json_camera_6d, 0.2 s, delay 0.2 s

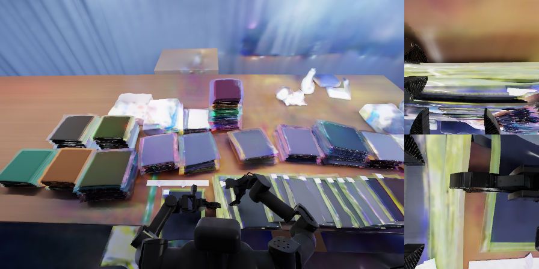R 173 429 1208, -46 64 61, -12 -73 67, 105. L 112 490 1203, 92 23 33, 40 -63 -67, 16. Camera 1266, -3 -67 -74
{"right": {"position": [0.173, 0.429, 1.208], "rotation": [-0.878, -0.237, -0.417, -0.121, -0.731, 0.672], "gripper": 0.105}, "left": {"position": [0.112, 0.490, 1.203], "rotation": [-0.059, -0.744, 0.666, 0.398, -0.629, -0.668], "gripper": 0.016}}

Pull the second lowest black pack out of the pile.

{"right": {"position": [0.157, 0.455, 1.232], "rotation": [-0.874, -0.233, -0.426, -0.130, -0.733, 0.668], "gripper": 0.105}, "left": {"position": [0.112, 0.490, 1.202], "rotation": [-0.057, -0.744, 0.665, 0.398, -0.628, -0.668], "gripper": 0.000}}
